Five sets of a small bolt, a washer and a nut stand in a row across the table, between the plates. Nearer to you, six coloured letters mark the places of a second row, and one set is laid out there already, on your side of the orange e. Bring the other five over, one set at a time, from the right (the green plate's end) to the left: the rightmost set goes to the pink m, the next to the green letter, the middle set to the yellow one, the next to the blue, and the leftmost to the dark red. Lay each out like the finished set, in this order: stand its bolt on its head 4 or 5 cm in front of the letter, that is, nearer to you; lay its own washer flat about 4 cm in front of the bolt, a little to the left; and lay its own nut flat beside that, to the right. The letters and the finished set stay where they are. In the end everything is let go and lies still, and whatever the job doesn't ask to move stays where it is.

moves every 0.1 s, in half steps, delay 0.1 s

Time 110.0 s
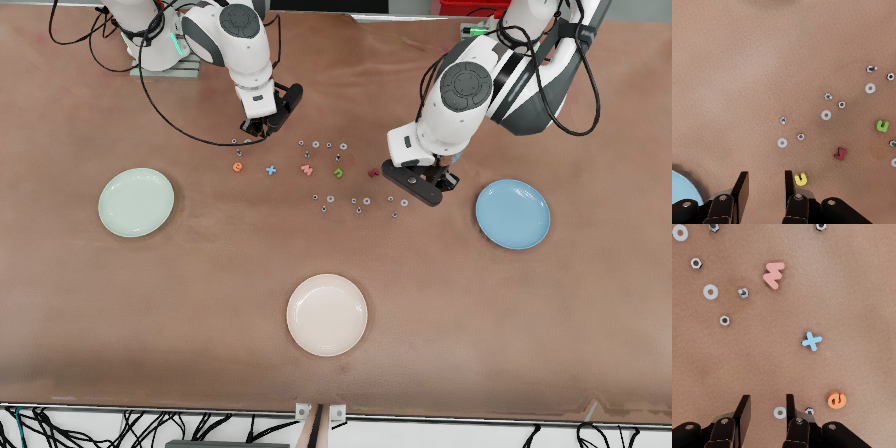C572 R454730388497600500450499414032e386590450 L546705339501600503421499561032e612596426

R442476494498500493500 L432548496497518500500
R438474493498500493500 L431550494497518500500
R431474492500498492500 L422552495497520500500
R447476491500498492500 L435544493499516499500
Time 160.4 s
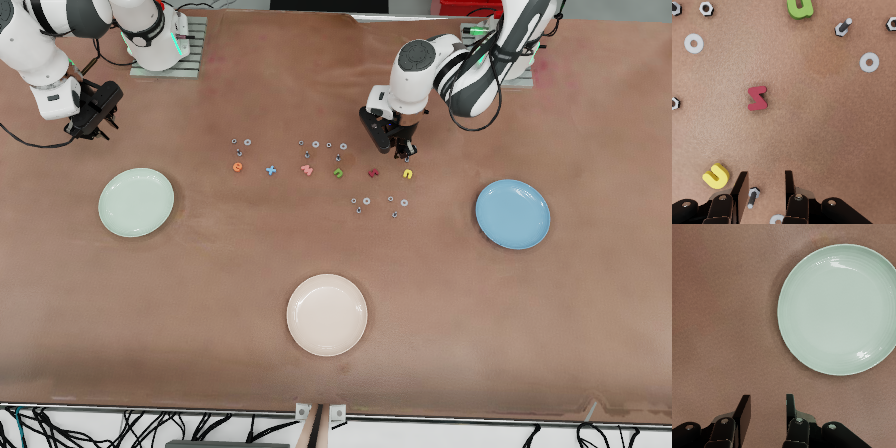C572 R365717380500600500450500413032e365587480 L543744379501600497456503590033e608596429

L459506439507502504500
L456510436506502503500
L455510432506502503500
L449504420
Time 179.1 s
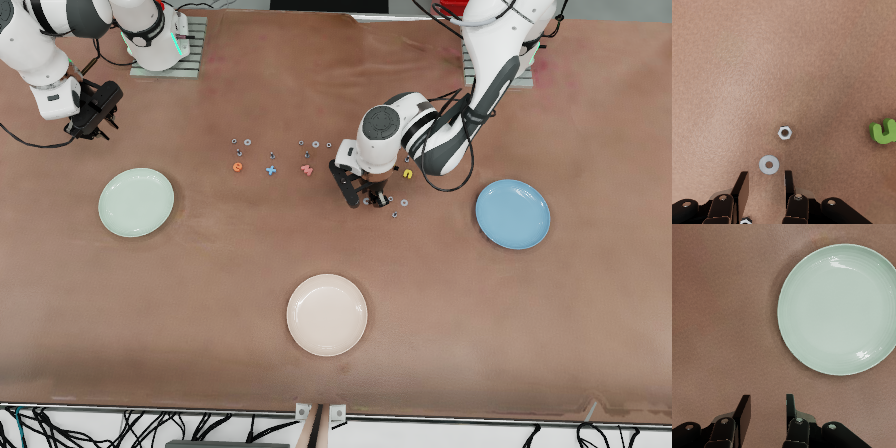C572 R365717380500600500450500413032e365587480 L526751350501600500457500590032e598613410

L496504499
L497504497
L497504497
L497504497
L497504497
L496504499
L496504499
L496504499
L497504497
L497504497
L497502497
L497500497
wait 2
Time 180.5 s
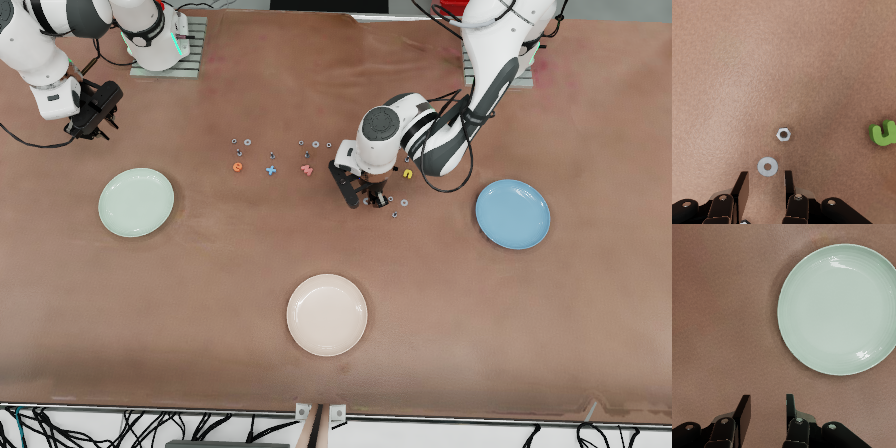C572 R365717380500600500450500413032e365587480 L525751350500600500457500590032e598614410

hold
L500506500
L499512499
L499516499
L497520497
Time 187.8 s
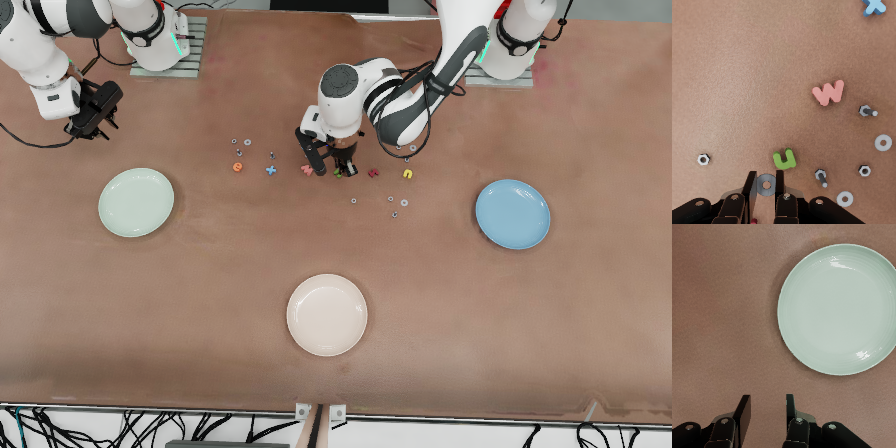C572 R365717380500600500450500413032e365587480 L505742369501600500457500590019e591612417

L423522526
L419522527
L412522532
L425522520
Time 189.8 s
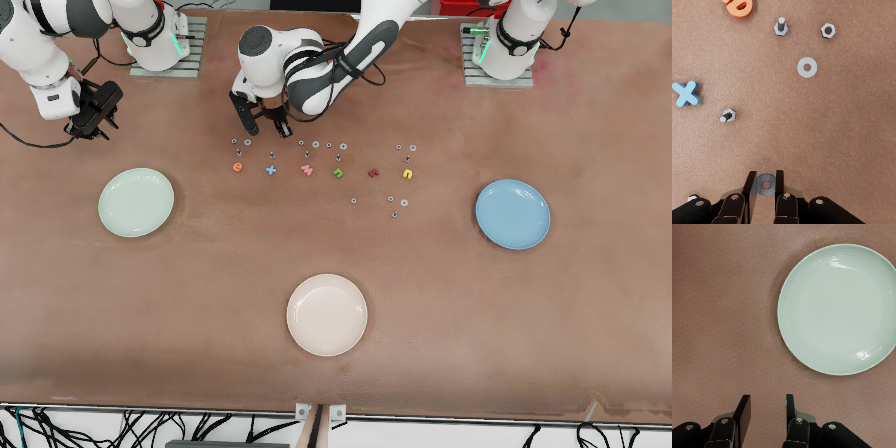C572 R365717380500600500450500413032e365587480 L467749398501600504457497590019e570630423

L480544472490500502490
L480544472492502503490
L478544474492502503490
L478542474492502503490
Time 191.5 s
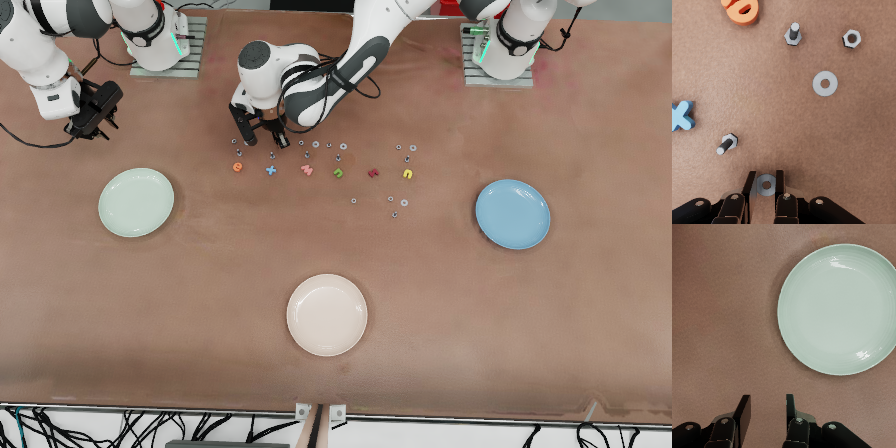C572 R365717380500600500450500413032e365587480 L463757394500600500457500590019e566638423

L506502500
L506502500
L506500500501500499514
L506498500501500499514
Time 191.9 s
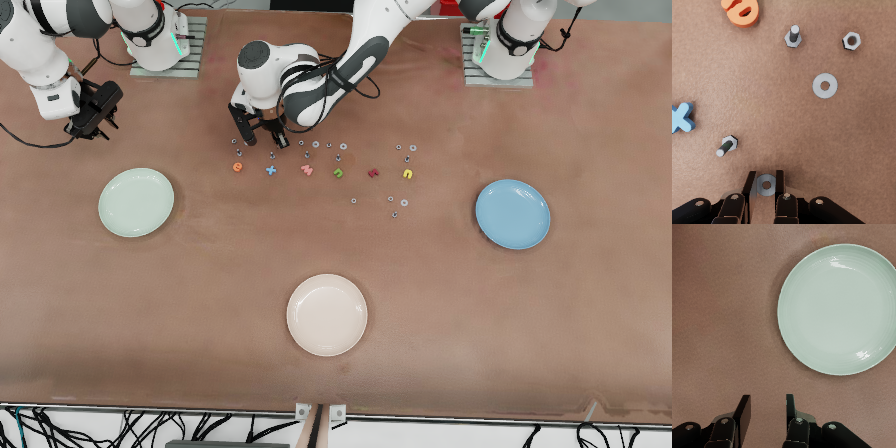C572 R365717380500600500450500413032e365587480 L463757394500600500457500590019e566638423

L506498500501500499514
L504494501501500499506
L504476504
L504458504
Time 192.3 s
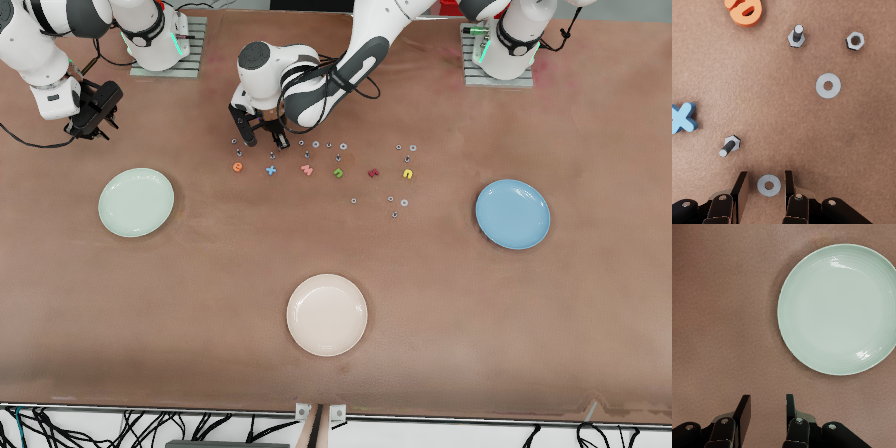C572 R365717380500600500450500413032e365587480 L463757394500600500456501590033e566637423

L511436497
L521416492
L548420476
L571432463
L584450461506502497500
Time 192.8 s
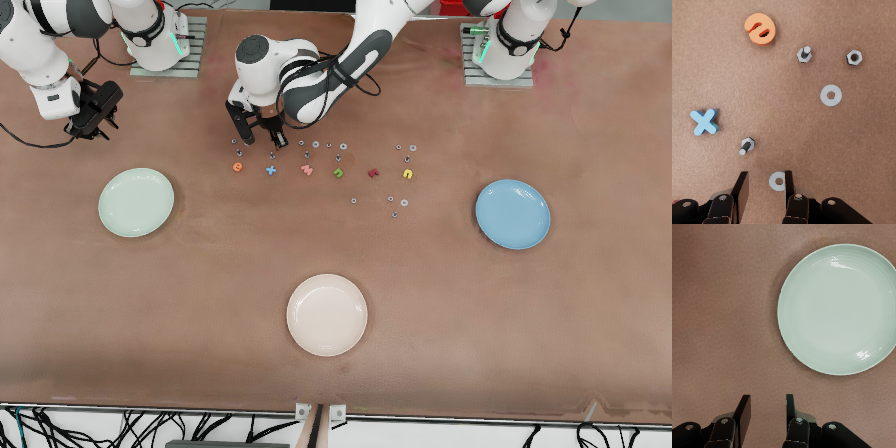C572 R365717380500600500450500413032e365587480 L464750389499600497455502589032e569634422

L597464460506504497500
L598472461507506498500
L597474463507506501500
L576474479507504501500
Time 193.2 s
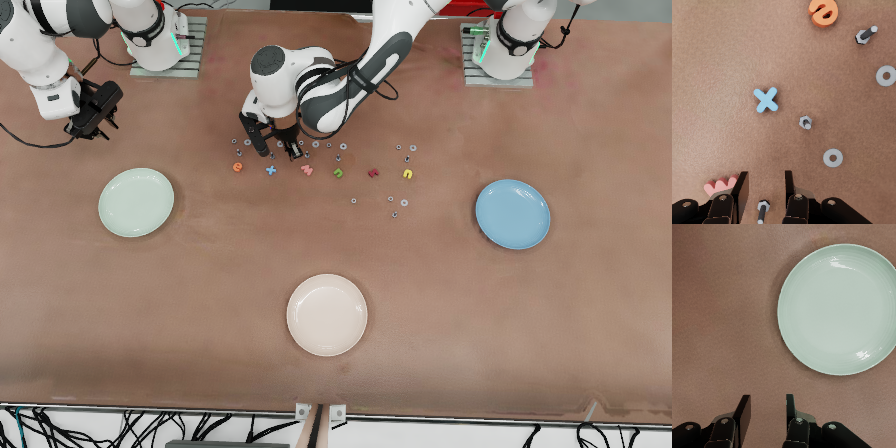C572 R365717380500600500450500413032e365587480 L474749380501600497455503589032e573629419

L575474480507504501500
L576472479506504503500
L581472473506504503500
L569472480506504503500
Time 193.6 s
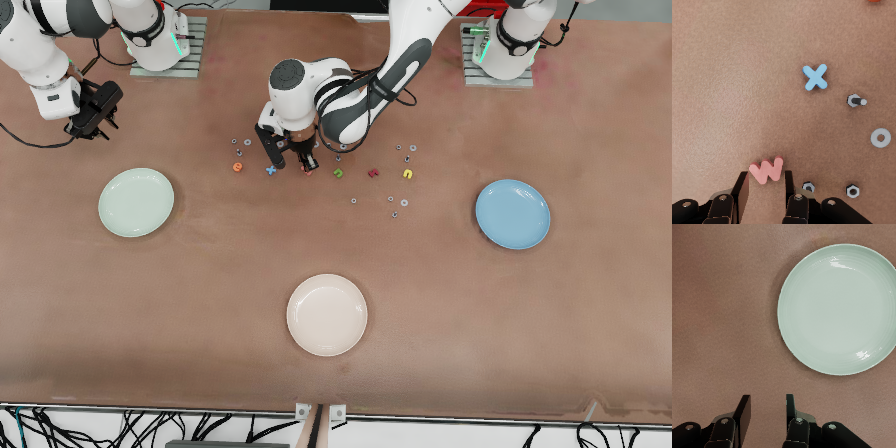C572 R365717380500600500450500413032e365587480 L485749371502600498455503589032e579625416

L573472476506504503500
L576472473506504503500
L583474468506504503500
L570474479506504503500
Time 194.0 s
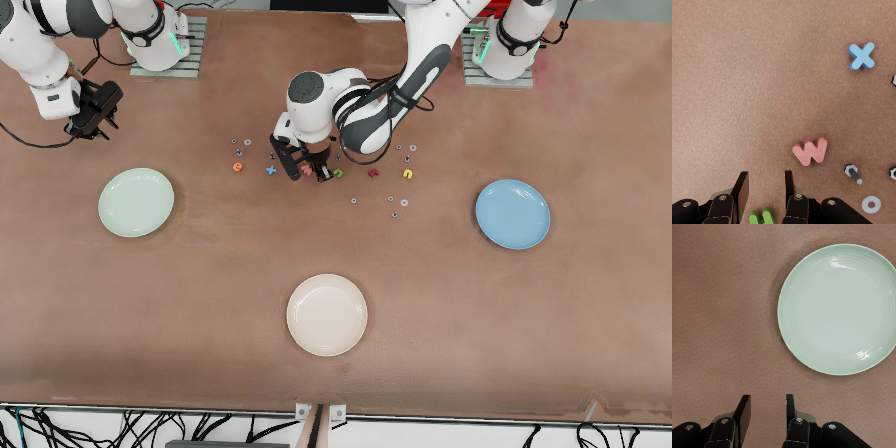C572 R365717380500600500450500413032e365587480 L494749364502600498456503590032e584622414

L573474476506502503500
L576474473506502503500
L577474471506502503500
L569474477506502503500
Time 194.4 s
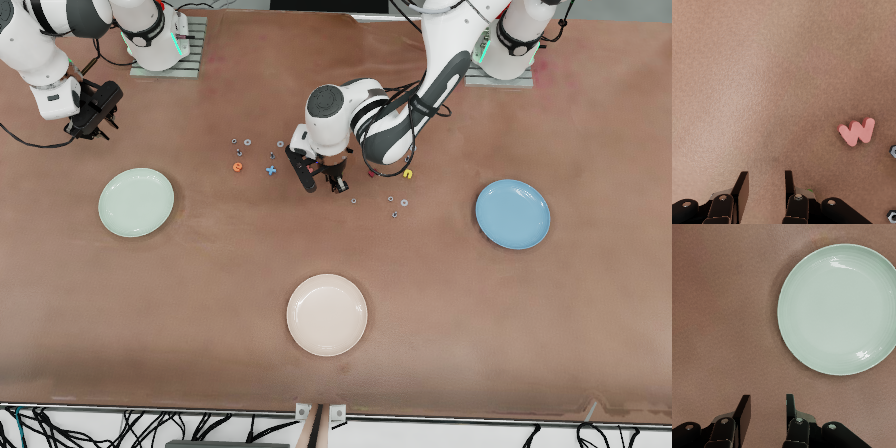C572 R365717380500600500450500413032e365587480 L504749356502600498456503590032e588620411

L558482486507502504500
L545490496507504504500
L537496502507504504500
L530498506506502506500
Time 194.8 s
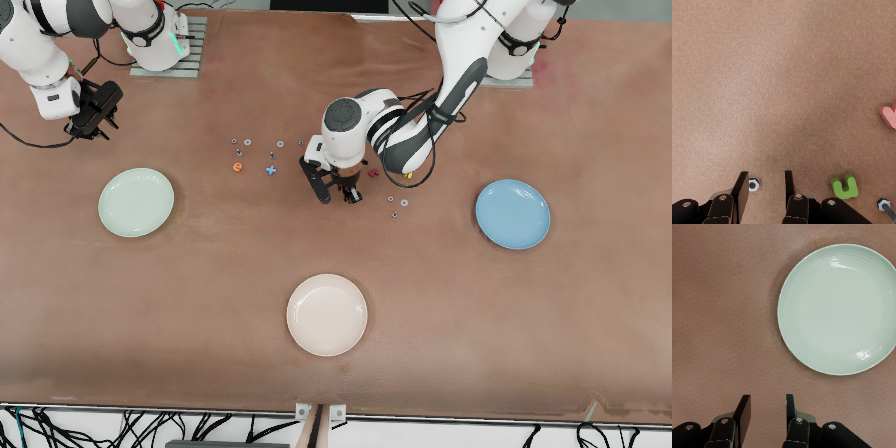C572 R365717380500600500450500413032e365587480 L510750351502600498456503590032e591619410

L526498508506502506500
L523496508506502506500
L520496508506502503500
L519496507506502503500
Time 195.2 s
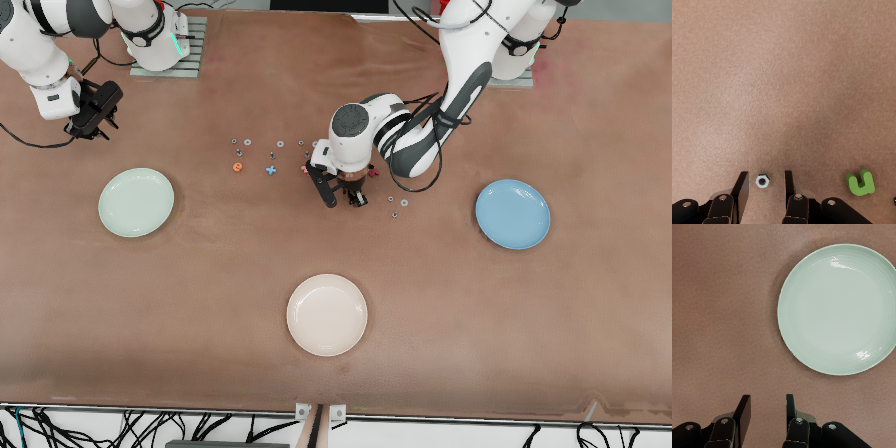C572 R365717380500600500450500413032e365587480 L514752350502600498456503590032e592619409

L517496505506502506500
L514496505506502506500
L513494507506502506500
L510492510507502504500
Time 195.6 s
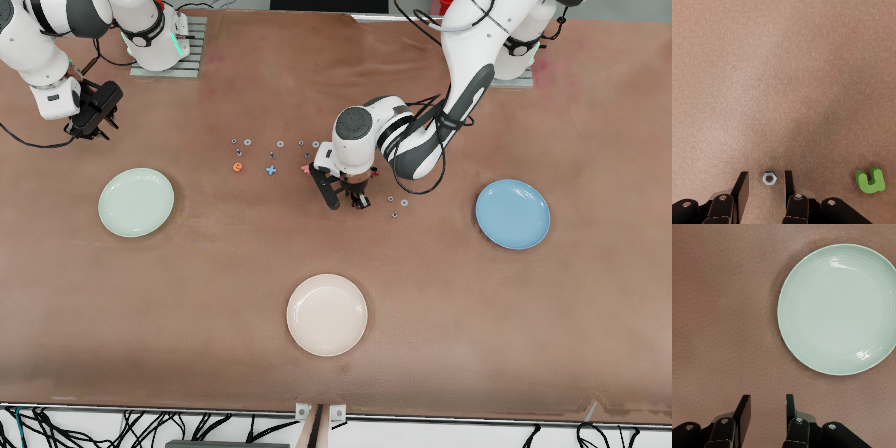C572 R365717380500600500450500413032e365587480 L515753349502600498456503590032e592619409

L506492511507502504500
L505492513507502504500
L503492514507502504500
L503492514507502504500
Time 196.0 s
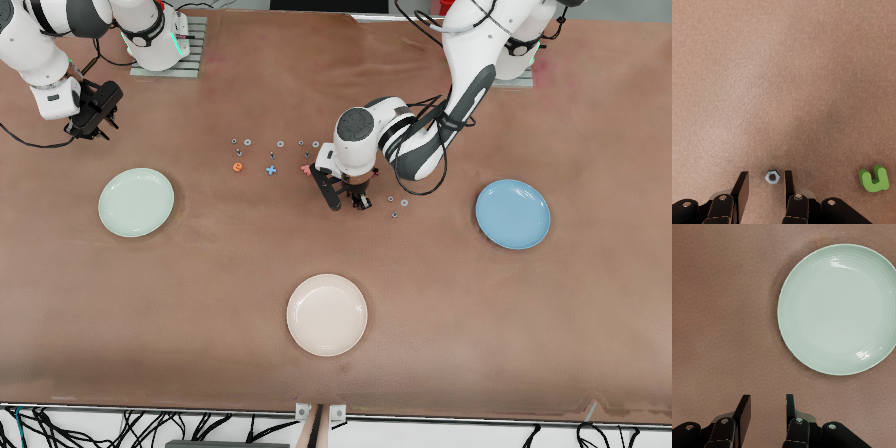C572 R365717380500600500450500413032e365587480 L516753349502600498456503590032e593619408

L505490513504502504500
L504490510
L503490508
L503488508
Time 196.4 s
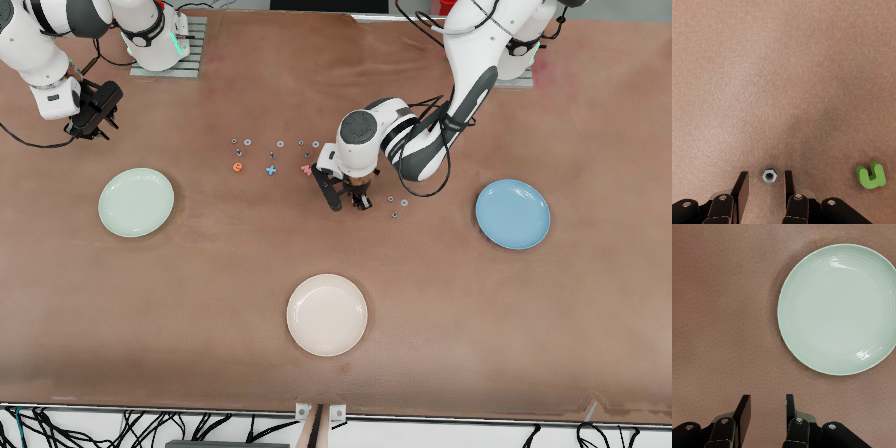C572 R365717380500600500450500413032e365587480 L516753349501600500457500590032e593619408

L503488506
L502490504
L501494501
hold
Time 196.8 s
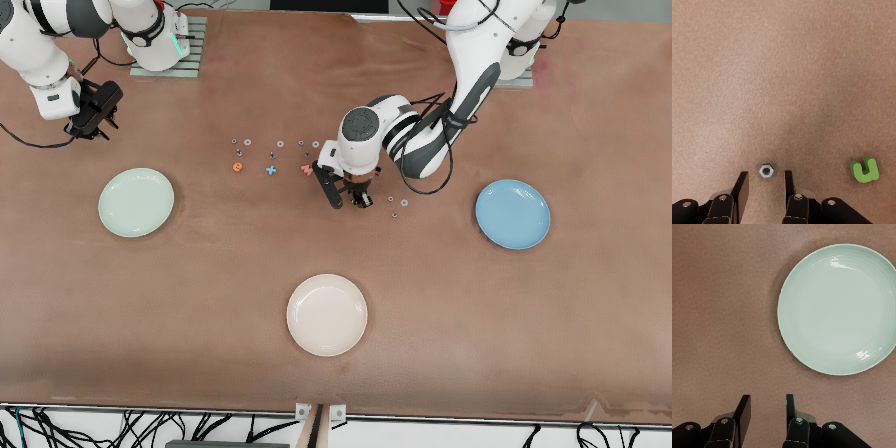C572 R365717380500600500450500413032e365587480 L516752350500600500457500590032e594618409

hold
L499504499
L499504499
L498504496
L498504496
L498504496
L497504497
L497504497
L497504497
L497504497
L497504497
L497508497
L496514496
L496520496
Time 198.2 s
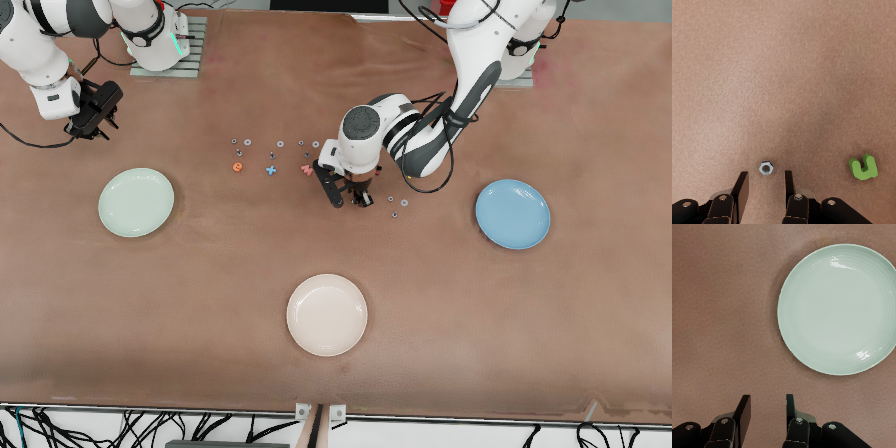C572 R365717380500600500450500413032e365587480 L516751351500600500457500590032e594618409

L496522496
L496524493
L496524493
L496520493
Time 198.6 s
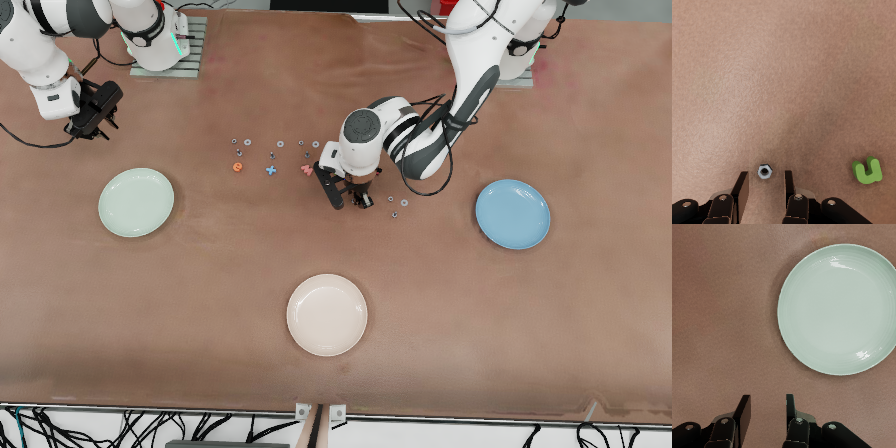C572 R365717380500600500450500413032e365587480 L517755351500600501457499590032e594619408

L493518493
L493514493
L493512493
L494510492
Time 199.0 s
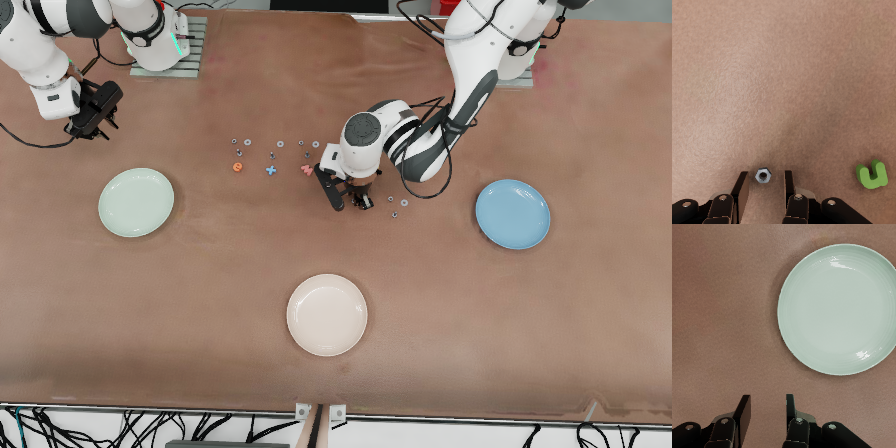C572 R365717380500600500450500413032e365587480 L517756351499600501457499590032e593620407

L494508492
L494508492
L493508490
L493506490
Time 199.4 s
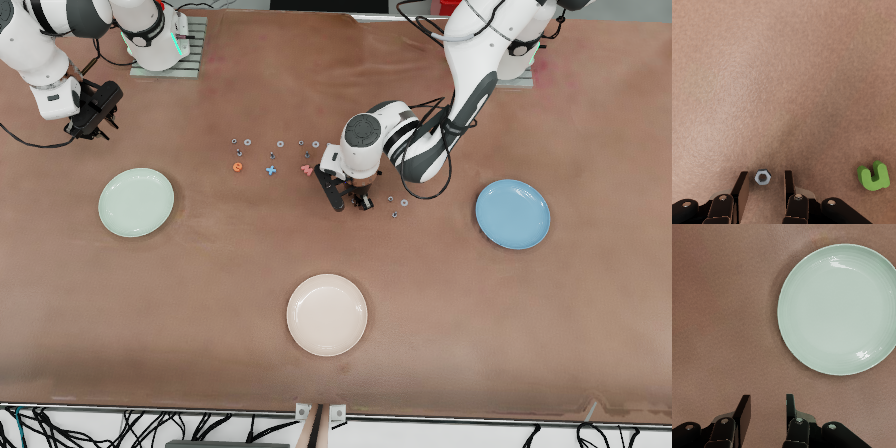C572 R365717380500600500450500413032e365587480 L516757351499600501457499590032e593620407

L494506492
L494504492
L494504492
L494504492
L497504494
L498504496
L501502499
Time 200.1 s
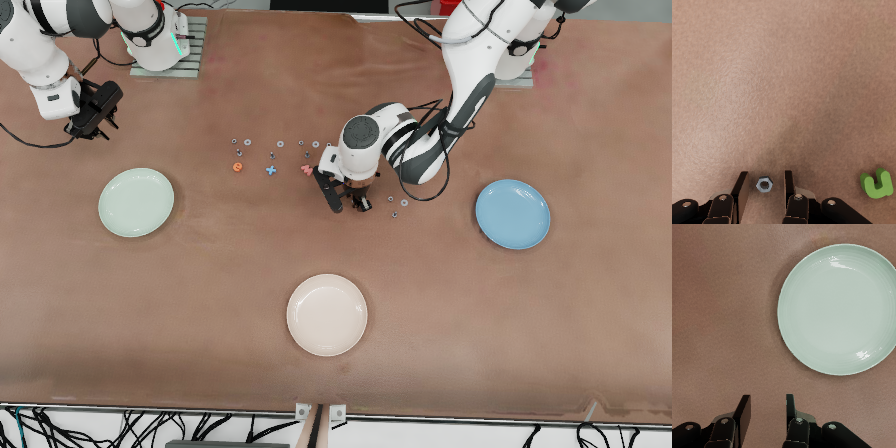C572 R365717380500600500450500413032e365587480 L515758350499600501457499590032e592621407

hold
L504500501
L504500501
L504500501
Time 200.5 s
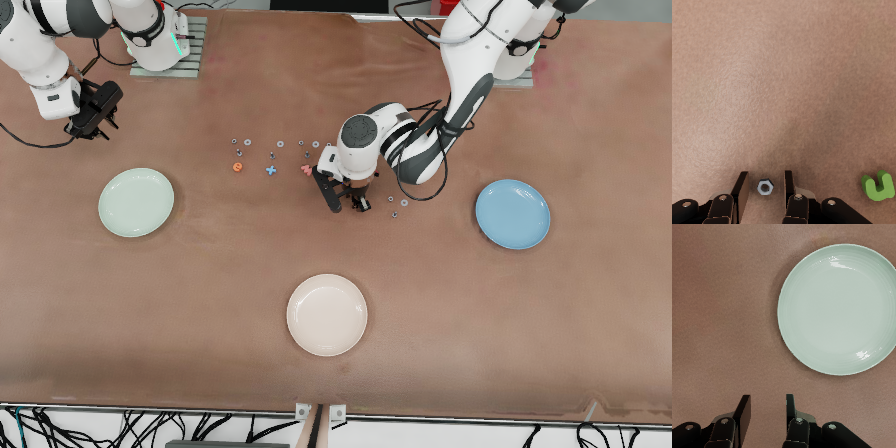C572 R365717380500600500450500413032e365587480 L515758350500600500457500590032e592621407

L504500501501498499468
L504500501501500499468
L504500501501500499470
L506498503501500499486
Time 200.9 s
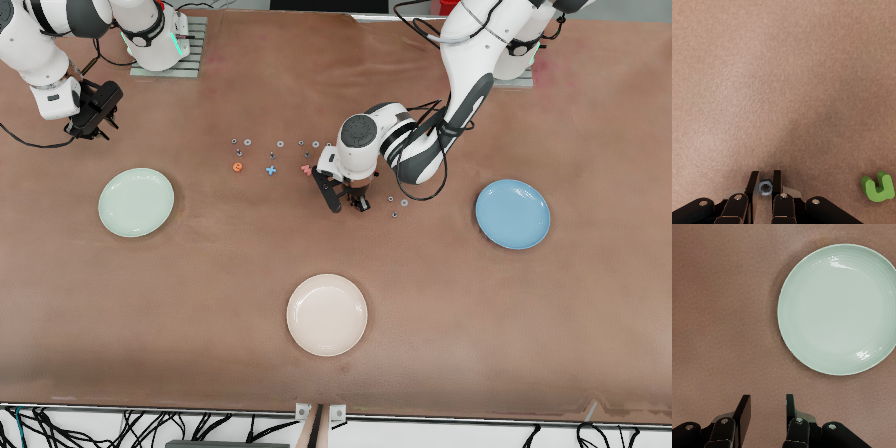C572 R365717380500600500450500413032e365587480 L515757350500600500457500590014e592621407

L504496504501500499488
L504496504501500499488
L504496504501500499488
L504496504
L504496504
L504496504
L504496504
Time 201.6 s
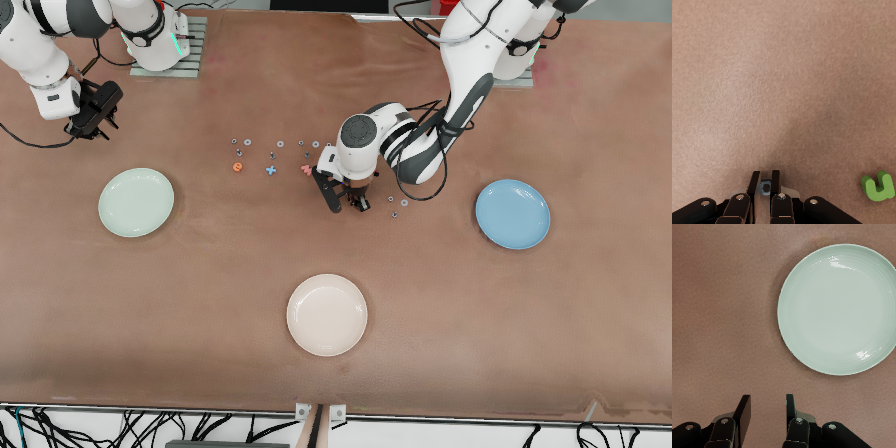C572 R365717380500600500450500413032e365587480 L515758350500600500457500590013e592621407

L503496503
L503496503
L503496503
L502496504
L500496503
L500496503
L500496503
L500496503
L500496503
L500496503
L500496503
L501496501
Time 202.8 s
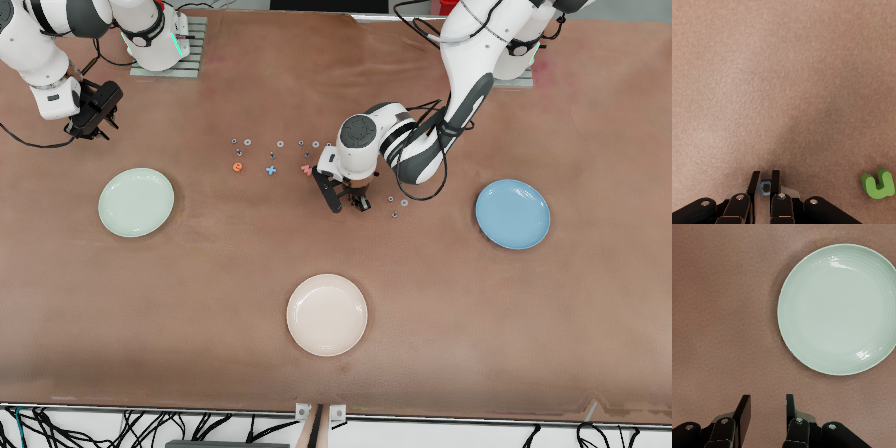C572 R365717380500600500450500413032e365587480 L516757350501600500457500590013e592621407

L501496501
hold
hold
hold
hold
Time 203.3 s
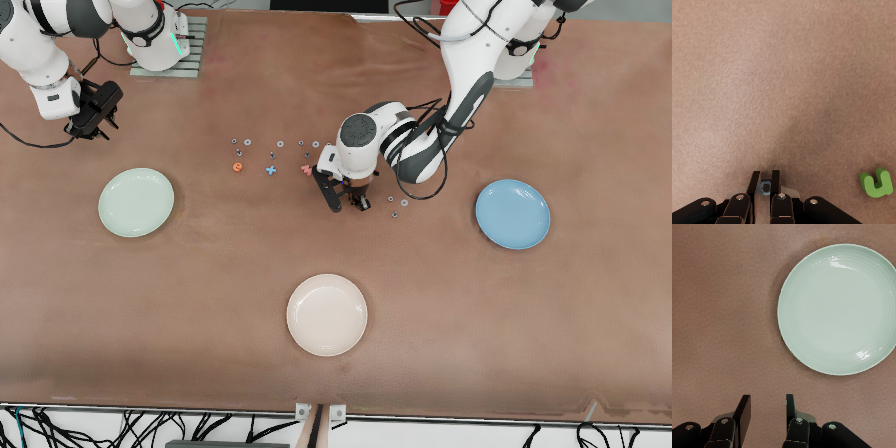C572 R365717380500600500450500413032e365587480 L516757350501600500457500590013e592621407

hold
L500486500
L499472499
L496448502
L496430504
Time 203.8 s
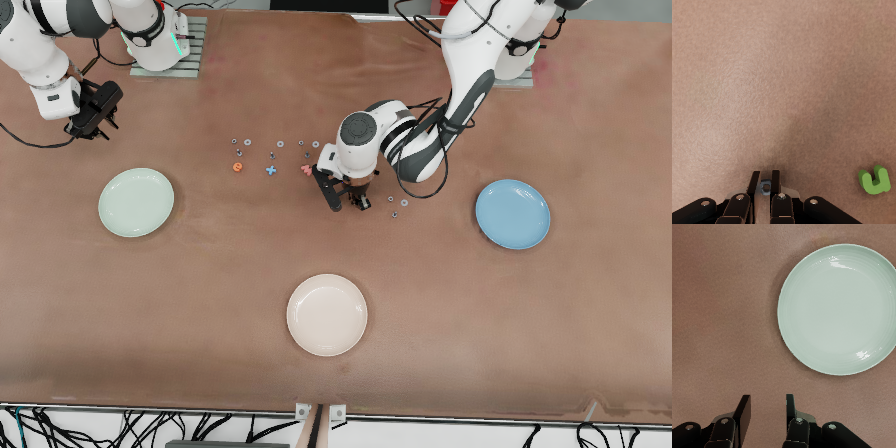C572 R365717380500600500450500413032e365587480 L516754350501600499457501590013e593619408

L472436523
L453450541
L443470548
L432490554
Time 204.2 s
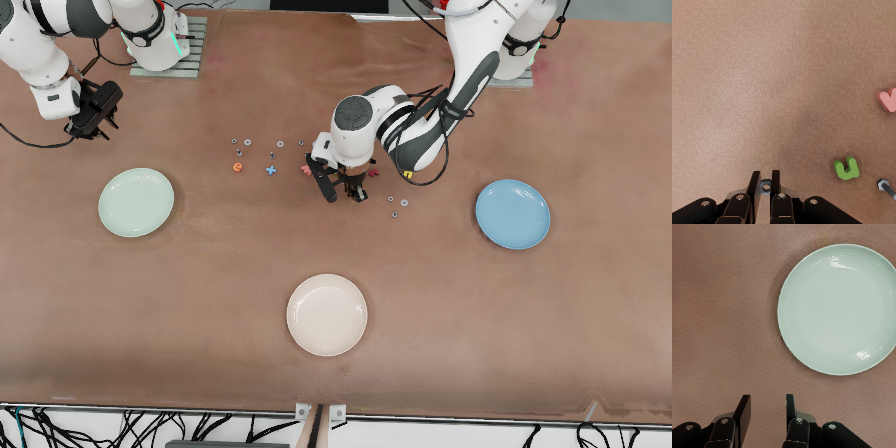C572 R365717380500600500450500413032e365587480 L512745352501600499458501591013e593616411

L423500554
L415504554
L430506535
L424510533
